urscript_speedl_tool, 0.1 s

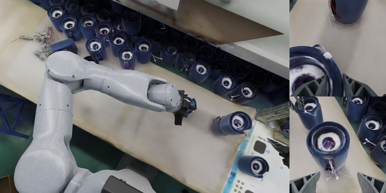R 441 703 41, -38 79 48, 79 0 62, 40. L 179 875 153, 50 86 -6, -12 0 -99, 17. Camera 1008, 0 97 25, 100 0 0

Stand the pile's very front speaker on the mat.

speedl(in_tool([0.000, 0.000, 0.000, 0.00, 0.00, 0.00]), a=5) # right
rq_move(130) # right
speedl(in_tool([-0.038, 0.008, 0.069, -0.01, -0.02, 0.01]), a=5) # left
rq_move(255) # left
